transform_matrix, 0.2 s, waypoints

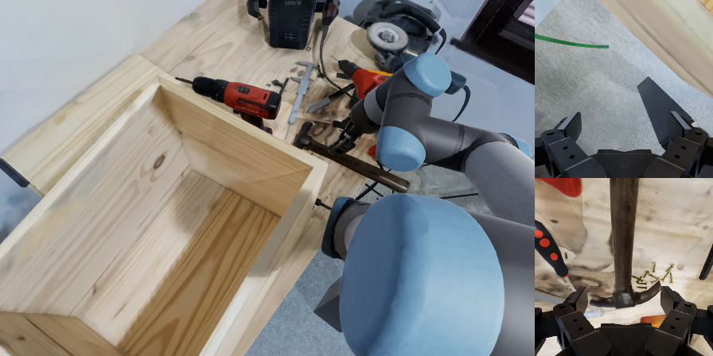R 295 -468 97, 36 6 -93, -16 99 0, 75. L 330 305 312, -2 1 -100, -67 -74 1, 85. Camera 163 1 799, 26 -35 -90, -80 -60 1
right matrix: -0.917 -0.162 0.364 0.295 -0.149 0.987 0.064 -0.468 -0.370 0.005 -0.929 0.097; gripper: 0.075
left matrix: 0.739 -0.673 -0.019 0.330 -0.673 -0.739 0.007 0.305 -0.019 0.007 -1.000 0.312; gripper: 0.085

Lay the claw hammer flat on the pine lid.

right matrix: -0.914 -0.171 0.368 0.297 -0.161 0.985 0.058 -0.469 -0.373 -0.006 -0.928 0.093; gripper: 0.048
